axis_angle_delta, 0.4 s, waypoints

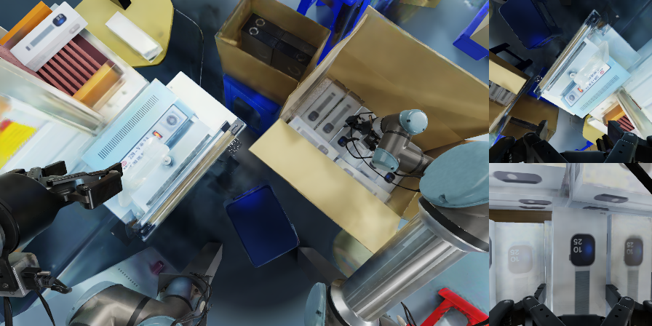R 628 -350 -197, 15 17 -97, 62 75 23, 88. L 374 330 415, 45 0 -89, -1 100 0, 88. Camera 343 73 780, 14 3 -99, 5 -100 -2

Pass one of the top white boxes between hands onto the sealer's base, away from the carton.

right position: -0.2 -0.4 -0.3; rotation: -0.57 -0.80 0.17 0.2
